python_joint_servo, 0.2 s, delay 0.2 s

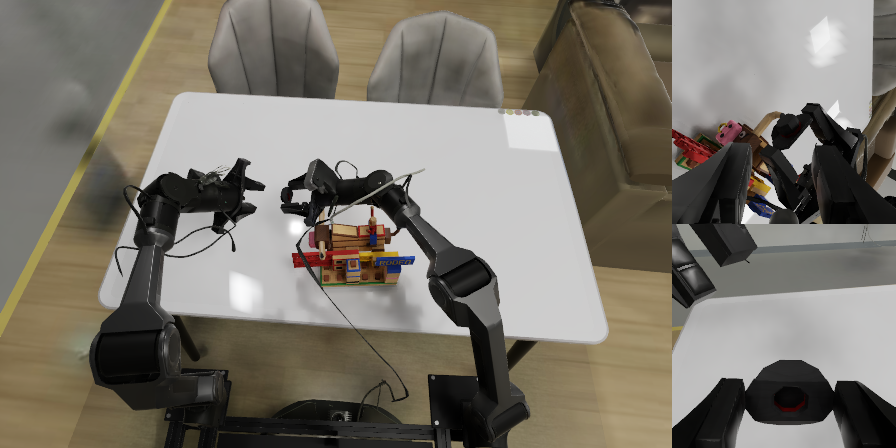R joints 32 128 -113 69 47 -81, 407 150 202, 9 92 -38, 99 -12 -5, 48. L joints 8 88 -77 -38 61 -42, 367 219 253, 52 -46 -72, 63 -37 68, 32. Camera -101 13 960, 51 4 -86, 7 -100 0
right.servo_j([0.555, 2.230, -1.971, 1.208, 0.819, -1.407])
right.gripper.move(0.048)
left.servo_j([0.136, 1.530, -1.347, -0.655, 1.071, -0.737])
left.gripper.move(0.032)

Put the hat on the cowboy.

right.servo_j([0.579, 2.250, -2.017, 1.332, 0.790, -1.466])
right.gripper.move(0.005)
left.servo_j([0.200, 1.529, -1.301, -0.812, 1.056, -0.871])
